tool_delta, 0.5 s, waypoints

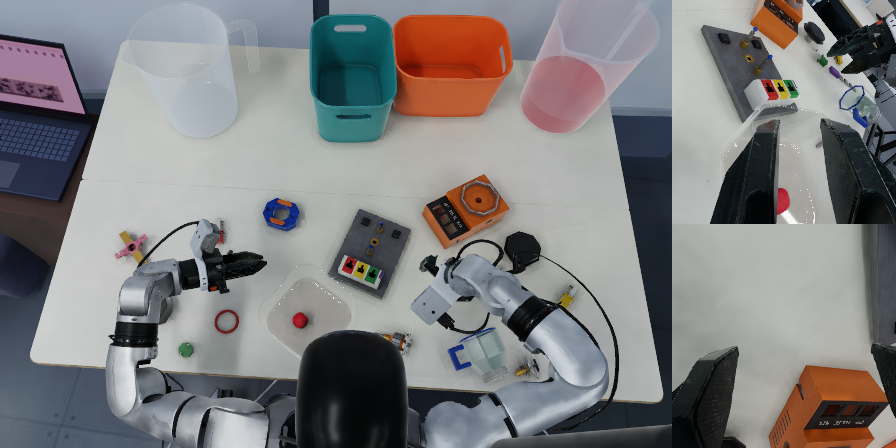R 202 899 290, -10 97 24, -74 -23 64, 68. L -122 835 302, 92 26 30, 40 -63 -67, 20. Camera 990, 1 91 41, 100 -1 0

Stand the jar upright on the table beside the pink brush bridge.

R498449491502495452508 L500500500500500500501
